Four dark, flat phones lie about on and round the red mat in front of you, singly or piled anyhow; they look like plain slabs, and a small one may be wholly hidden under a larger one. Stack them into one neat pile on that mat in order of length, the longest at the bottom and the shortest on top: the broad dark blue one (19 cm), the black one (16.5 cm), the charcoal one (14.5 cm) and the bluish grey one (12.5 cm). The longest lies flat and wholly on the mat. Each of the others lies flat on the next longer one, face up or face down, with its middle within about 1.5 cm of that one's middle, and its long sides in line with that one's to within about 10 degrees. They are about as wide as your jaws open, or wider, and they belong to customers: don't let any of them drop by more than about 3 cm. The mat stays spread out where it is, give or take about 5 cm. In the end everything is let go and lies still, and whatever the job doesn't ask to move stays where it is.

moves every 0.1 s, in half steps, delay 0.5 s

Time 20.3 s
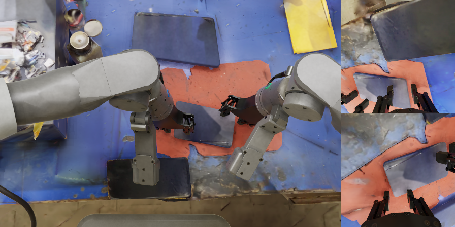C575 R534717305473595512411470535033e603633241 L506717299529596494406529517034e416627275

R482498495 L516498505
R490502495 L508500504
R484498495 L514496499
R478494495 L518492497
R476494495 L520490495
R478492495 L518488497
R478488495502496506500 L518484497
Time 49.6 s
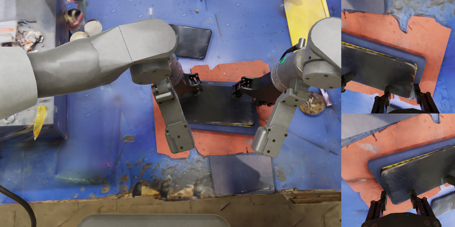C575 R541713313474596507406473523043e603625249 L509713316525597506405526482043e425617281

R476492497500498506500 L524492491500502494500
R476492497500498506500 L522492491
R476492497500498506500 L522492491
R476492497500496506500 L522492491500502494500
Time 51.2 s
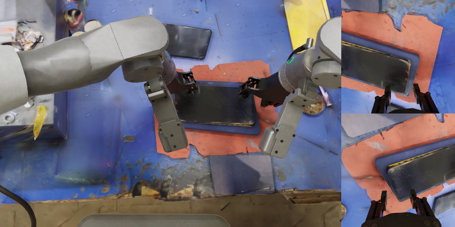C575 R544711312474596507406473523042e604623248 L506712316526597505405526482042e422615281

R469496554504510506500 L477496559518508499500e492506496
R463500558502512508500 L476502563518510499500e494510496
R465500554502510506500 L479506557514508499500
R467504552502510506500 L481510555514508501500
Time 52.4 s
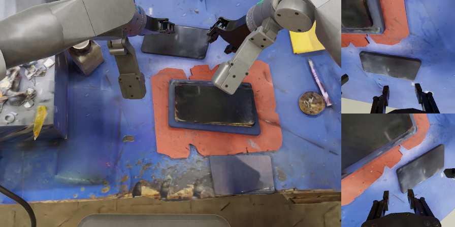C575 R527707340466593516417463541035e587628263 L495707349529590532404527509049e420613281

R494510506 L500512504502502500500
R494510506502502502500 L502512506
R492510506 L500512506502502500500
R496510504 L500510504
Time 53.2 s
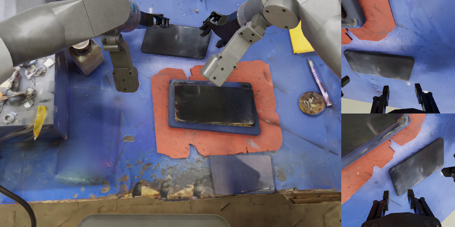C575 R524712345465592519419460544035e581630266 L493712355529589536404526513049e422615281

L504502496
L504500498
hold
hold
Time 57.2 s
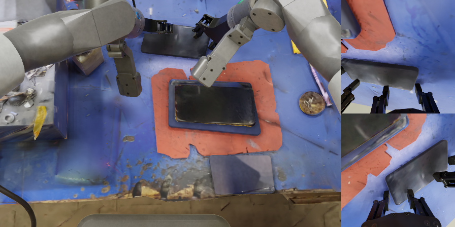C575 R521717347466592518419461545034e576632267 L495717355531588537405527516049e425618280

R478484501502496506500 L525490489500504494500
R478474501502498506500 L526478491500504494500
R474466503502498506500 L524468493
R474470505502498506500 L522472495
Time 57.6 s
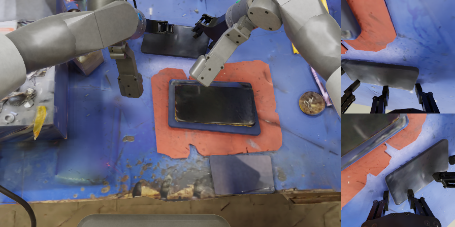C575 R521717347468593518419463545034e576632268 L495717355529588538404525515050e425618280

R474480503502498506500 L522484493
R476486501502498508500 L524492491
R476488501502498508500 L524492491
R476488501500498508500 L524492493
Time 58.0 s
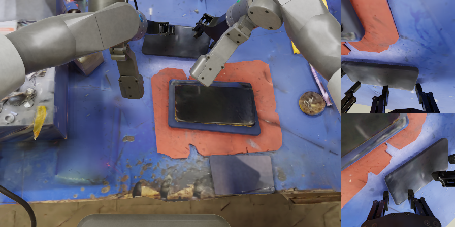C575 R521715347468593518419464545035e576631267 L496715354529588538404525515051e424618280

R474488501500496506500 L522492493
R474488501502496506500 L522492493
R474488501502498506500 L522492493
R474488501502498506500 L522492493
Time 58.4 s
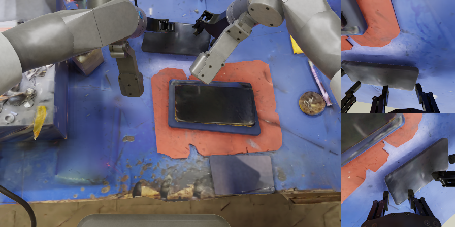C575 R521714347469593519419463545035e577631268 L496714354529588538404525515051e424617281

R474490501502498506500 L522492493
R474490499502498506500 L522492493
R474490499500496506500 L522492493
R474490499500496508500 L522492493
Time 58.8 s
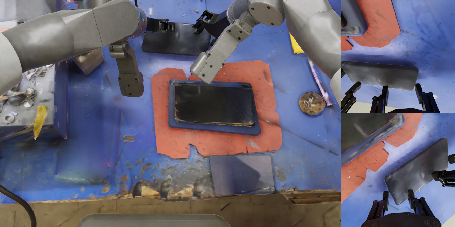C575 R521713347468593518419463545035e577630268 L496714354529588538404525515051e424617281

R476488501502498508500 L522492493
R476488501502498506500 L522492493
R474488501502498506500 L522492493
R474488501502498506500 L522492493
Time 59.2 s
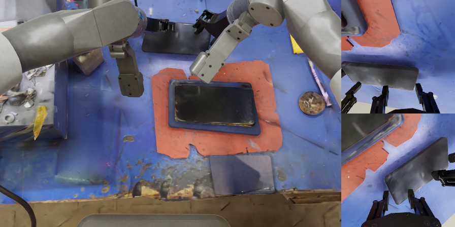C575 R521713347469593519419463545035e577631268 L496714354529588538404525515051e424617281

R474490499500496506500 L522492493
R474490499500496506500 L522492493
R476488501502498506500 L522492493
R476488501502498506500 L522492493
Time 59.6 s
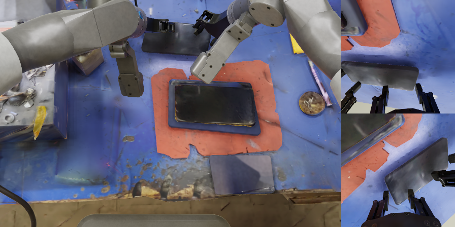C575 R521713347468593519419463545035e577631268 L496714354529588538404525515051e424617281

R474488499502498506500 L522492493
R474490499500498506500 L522492493
R474490499500496508500 L522492493
R474490501502496508500 L522492493
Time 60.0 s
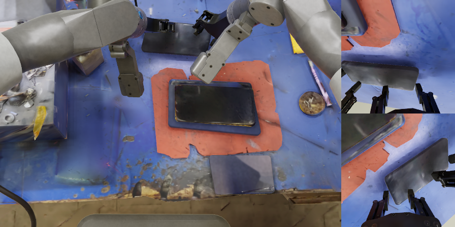C575 R521714347468593518419463545035e577631268 L496714354529588538404525515051e424617281

R476488503502498506500 L522492493
R476488501502498506500 L522492493
R474488501502498506500 L522492493
R474488501502498506500 L522492493
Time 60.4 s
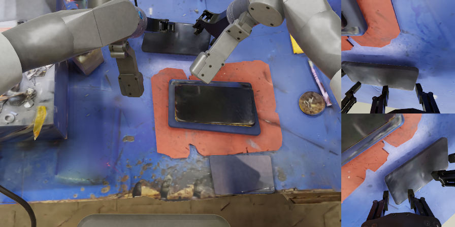C575 R521713347468593518419463545035e577631268 L496714354529588538404525515051e424617281

R474490499500496506500 L522492493
R474490499500496506500 L522492493
R476488501502498506500 L522492493
R476488501502498506500 L522492493
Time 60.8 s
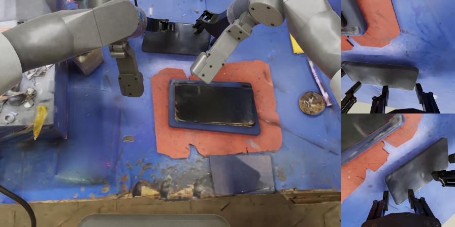C575 R521713347468593519419463545035e577631268 L496714354529588538404525515051e424617281

R474490499502498506500 L522492493
R474490499500498506500 L522492493
R474490499500496506500 L522492493
R474490499502496508500 L522492493
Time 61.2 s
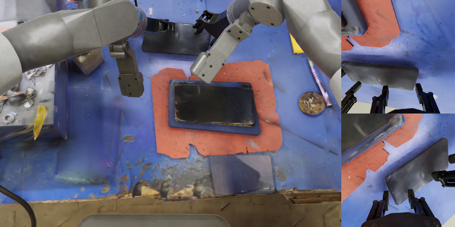C575 R521714347468593518419463545035e577631268 L496714354529588538404525515051e424617281

R476488501502498508500 L522492493
R476488501502498506500 L522492493
R474488501500498506500 L522492493
R474488501500498506500 L522492493
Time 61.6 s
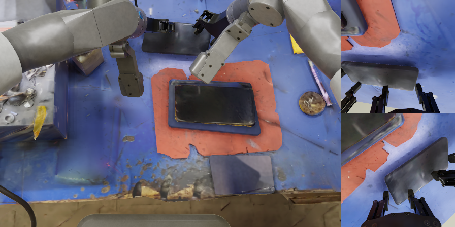C575 R521714347469593519419464545035e577631268 L496714354529588538404525515051e424617281

R476488501502496506500 L522492493
R476488501502496506500 L522492493
R474488501502498506500 L522492493
R483480485502498506500 L531482474
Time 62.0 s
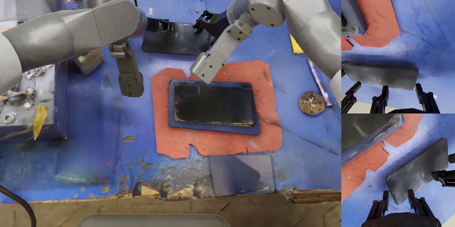C575 R521714347468593519419463545035e577631268 L496714354529588538404525515051e424617281

R490470467502496506500 L540472458
R501464452500496508500 L549464441498502494500
R505462444500494508500 L550460433
R498470458502496506500 L543468449
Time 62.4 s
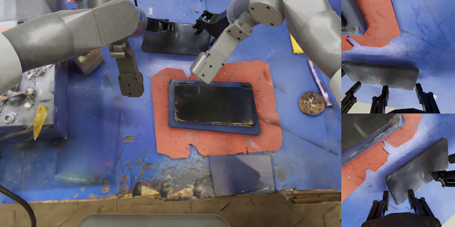C575 R521714347468593518419463545035e578630267 L496714354529588538404525515051e423616281

R498480456502496506500 L543480448500502494500
R501486442500494508500 L547486437
R499490452500496506500 L545490443
R499492452502496506500 L543490444500502494500
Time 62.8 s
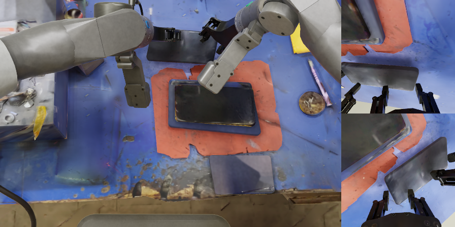C575 R525710340468593518418463545035e585630263 L499710346528588537404525514051e421615280

R503490442502496506500 L546490433
R501492454500496506500 L545492441
R498490462500496506500 L541492450498502496500e506516498
R496488462502496508500 L539490452e508518498
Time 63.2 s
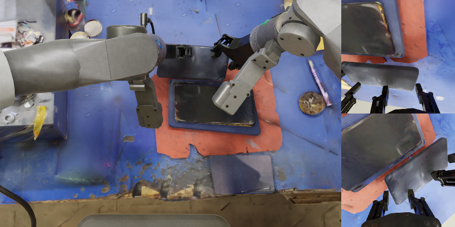C575 R530708330468593518418463543035e595629256 L504708337528588538404525513051e419614280

R498492462502496506500 L541492450500502494500
R494490468502496506500e517502473 L536490458500504494500
R485490483500498506500e507506484 L528490472500504496500
R483494487500498506500 L527494476
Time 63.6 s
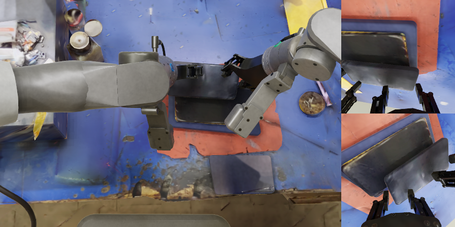C575 R534708321468593517417463543035e602628249 L508708327528588538404525512051e420616280

R483496485502496506500 L527496476
R485496485502496506500 L529498474500504496500
R483496487500498506500 L527498476500504496500
R483496489502498506500 L525496479500504494500
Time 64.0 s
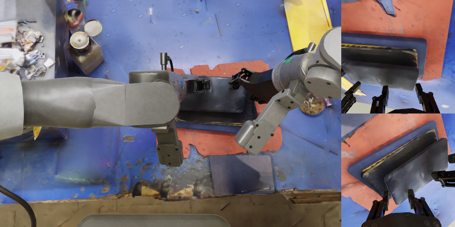C575 R537708314467593517417463542035e606626243 L511708320528588538404525511051e420618280

R481494491502496508500 L523494481500504494500
R478496493500496508500 L521498485
R476500497500498506500 L520502491
R476500499502498506500 L520500491
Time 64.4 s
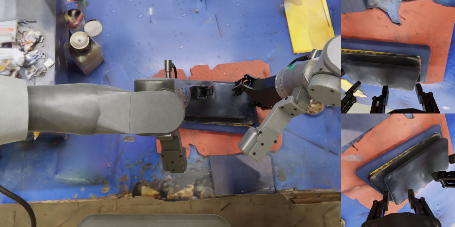C575 R539709312468593517417464542035e607626241 L513709318527588539404525511051e422619280

R476496501502498506500 L520496493
R478492499500498506500 L522492493
R478490499500498506500 L522492493
R476490499502498506500 L520492493
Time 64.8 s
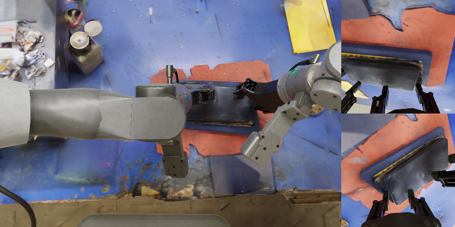C575 R539710310467593517417463542035e608626240 L513710316528588538404526511051e422620279

R476490501502496506500 L520492493
R476490499500496508500 L520492493
R476490499500498508500 L520492493
R476490501502498506500 L520492493
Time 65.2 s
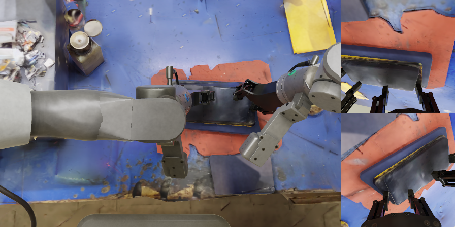C575 R539710310468593517417463542035e608626240 L514711316528588538404525511051e422620279

R476490501502498506500 L520492493
R476490499502496506500 L520492493
R476490499502496506500 L520492493
R492496498500498504500 L506496496502502496500
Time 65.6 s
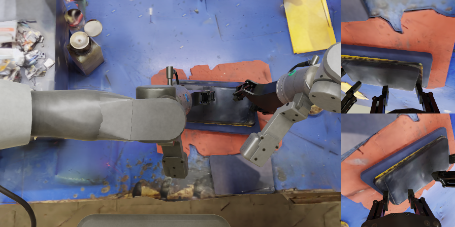C575 R539711310468593517417463542035e608626240 L514711316528588538404525511051e422620279

R510502497500498500500 L490500499
R516498497 L484498501
R520496497 L478496505
R512482497 L482482505
R504468500 L490468505
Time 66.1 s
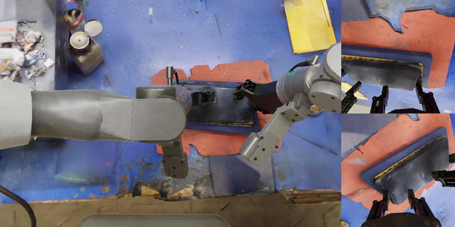C575 R539710310468593517417463542035e608626240 L514711316528588539404526511051e422620279

R507462486500494500500 L505462478494500500484
R510464469500490500500 L513464451488498501484
R509476473500492500500 L516472459492500498489
R508486471500490498500 L518482457490500499500
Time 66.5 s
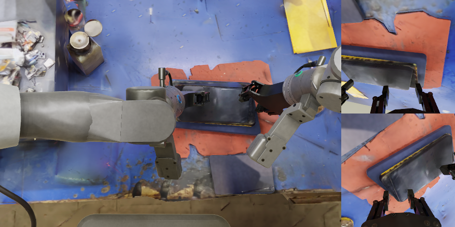C575 R542710310468593517416464541035e609625239 L511710316530587538405527512050e419619279

R512492461500488496500 L519492443484498499500
R516496455500486496500 L526492432484500497500
R508498469500490498500 L516494459490500499500
R506502470500492500500 L516500459490500499500
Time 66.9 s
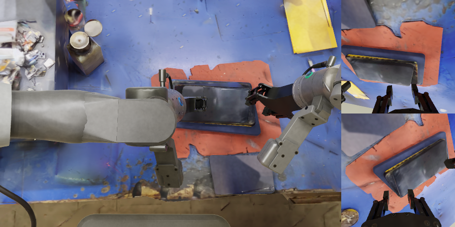C575 R544704306467593515415464538035e612621236 L511705309529590533404527510035e417617279

R510506461498488498500 L519504445486498499500
R515510451498486496500 L522506429482498499500
R506504472500492498500 L514502459490500499500
R506510470498492500500 L514508461490500499500
